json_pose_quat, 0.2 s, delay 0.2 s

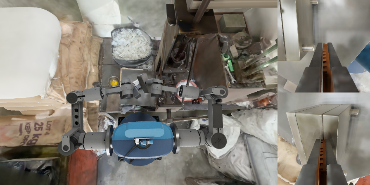R 400 -5 201, 29 33 -90, -81 -41 -41, 0. L 341 29 200, 12 -19 -97, -86 -51 0, 0. Camera 17 27 1223, 30 -2 -96, -3 -100 1
{"right": {"position": [0.400, -0.005, 0.201], "rotation": [0.220, -0.839, 0.495, -0.041], "gripper": 0.000}, "left": {"position": [0.341, 0.029, 0.200], "rotation": [0.055, 0.864, -0.491, 0.098], "gripper": 0.000}}

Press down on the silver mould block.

{"left": {"position": [0.341, 0.032, 0.178], "rotation": [0.057, 0.864, -0.491, 0.095]}}
